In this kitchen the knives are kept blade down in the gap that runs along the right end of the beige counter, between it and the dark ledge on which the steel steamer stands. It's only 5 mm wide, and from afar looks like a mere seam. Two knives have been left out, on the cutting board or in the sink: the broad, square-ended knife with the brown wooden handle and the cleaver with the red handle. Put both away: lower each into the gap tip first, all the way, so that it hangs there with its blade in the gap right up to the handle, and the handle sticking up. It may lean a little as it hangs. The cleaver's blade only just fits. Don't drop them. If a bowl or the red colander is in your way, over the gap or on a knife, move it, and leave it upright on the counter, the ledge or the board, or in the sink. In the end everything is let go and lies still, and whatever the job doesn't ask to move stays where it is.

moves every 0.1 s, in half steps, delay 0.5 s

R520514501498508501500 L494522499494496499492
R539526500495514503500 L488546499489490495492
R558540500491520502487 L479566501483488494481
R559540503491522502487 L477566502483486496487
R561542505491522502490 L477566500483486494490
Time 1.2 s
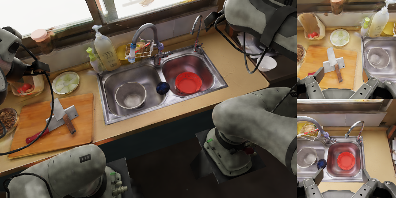C559 R559612393486588546596500528088e588565246 L388610342484587546596502528088e450564205

R540526504496514501500 L485540502490492498500
R539526502497514503492 L483542502491492496491
R545530501495518505492 L480552499487490495491
R565544502493522504494 L473574499483488494494
R540528504495514503500 L482546508491492496500
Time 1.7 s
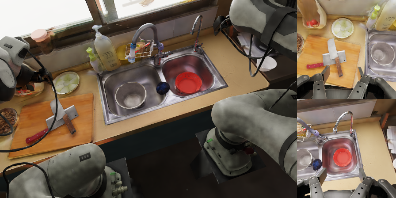C559 R571619393491590542599504513075e584564246 L385624341485593534593501537067e449558212

R536526503495514503492 L484540504493492496495
R545530501495520505492 L480546497489490495495
R565544502493524504492 L471572499485488492500
R540528504497514503500 L480546507491492496500
R536524503497512503494 L480540505493494496500
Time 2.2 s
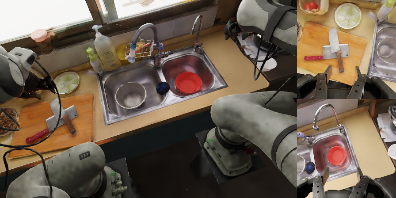C559 R583628393494592539600508497067e579560249 L381638341488597522590501544057e445549225

R545528501497518505494 L480546499491492494500
R564542502494524507494 L471572499488490491500
R540528504495514503500 L477548509493494496500
R536522505497512505495 L482540506495494497500
R545526503496518507495 L480546499493490494500
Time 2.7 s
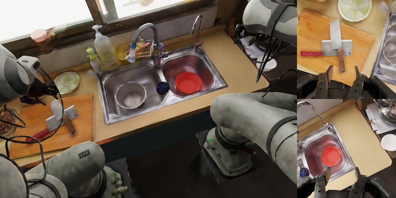C559 R594635394496593536598512481058e575554255 L376651341491599513586501551052e439542239

R564540502496524509500 L471572499488490491500
R538524505497514505500 L477548509493494494500
R536520505499514506500 L488540507497496497500
R547526502498520508500 L492546500497496497500
R564540502496522509500 L488570497495494497500
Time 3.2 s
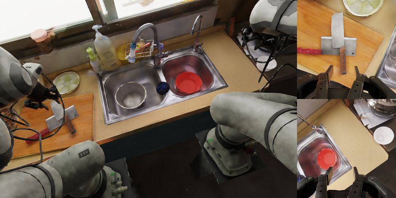C559 R607643393496595532591516463047e575549263 L371665340497600503582500558052e430539253

R560538507496522509500 L488574505
R558532508497524512500 L493564504
R557530504499522510500 L498558500
R556534506499522510500 L498536500
R556532508499524510500 L497510503
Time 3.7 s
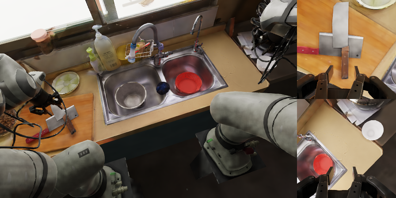C559 R620652393496595530582520447047e577544274 L367680340502600497579501562052e421539268

R556532506499522510500 L499492504
R556532506499520510500 L500496500
R558532506501524513500
R556532506501522511500
R556532508502522509500
